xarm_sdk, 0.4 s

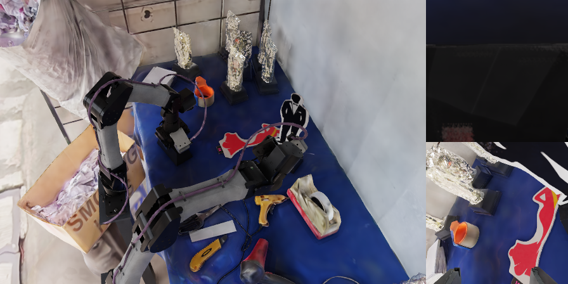R 505 83 280, 36 86 -36, 47 -50 -73, 36. L 231 340 44, -2 0 -100, -91 -42 2, 61. Camera 192 -510 1101, 14 61 -78, 98 -22 0
right.set_servo_cartesian([505.5, 83.2, 280.2, -116.1, -35.8, -6.4])
right.set_gripper_position(339)
left.set_servo_cartesian([231.1, 340.1, 43.8, 179.0, 0.3, -65.2])
left.set_gripper_position(574)

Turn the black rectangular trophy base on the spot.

right.set_servo_cartesian([496.7, 155.7, 276.2, -104.6, -35.4, -0.6])
right.set_gripper_position(340)
left.set_servo_cartesian([232.5, 340.1, 48.7, 179.0, 0.3, -67.0])
left.set_gripper_position(814)
